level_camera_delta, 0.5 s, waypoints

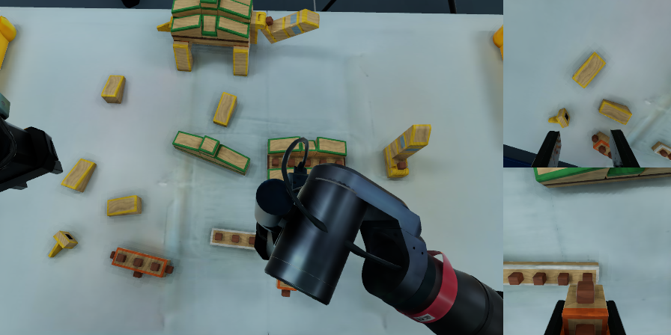R 69 547 29, 0 100 -1, 99 0 -10, 31. L -330 471 131, 0 100 -1, 91 1 42, 47. Camera 623, 1 96 29, 100 -1 0

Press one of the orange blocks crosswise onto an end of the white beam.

R500510500500501499469 L500500500500500500501
